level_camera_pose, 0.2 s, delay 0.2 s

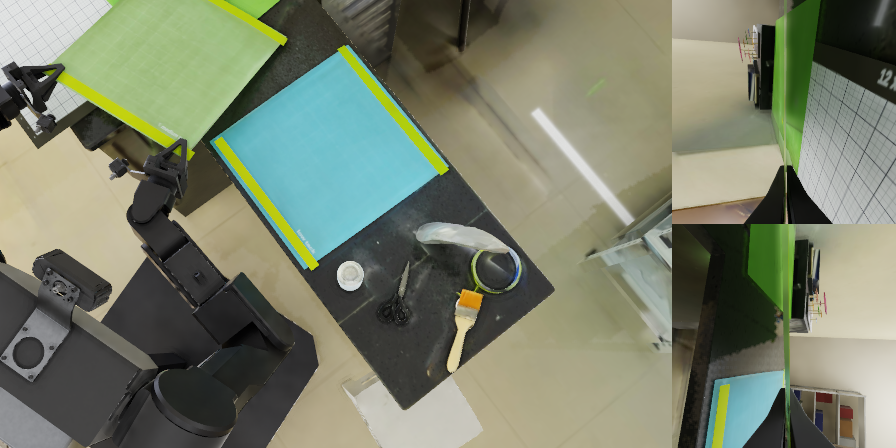R -307 1200 382, 30 22 93, 11 -97 20, 1. L -561 1203 540, 72 22 66, -11 97 -20, 1. Camera 1288, 0 98 18, 100 0 0
R423800345530522593511403520001 L360801385572522566489597480001

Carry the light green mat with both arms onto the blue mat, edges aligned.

R423798346531511595506401509000 L359798385573510568495599491000
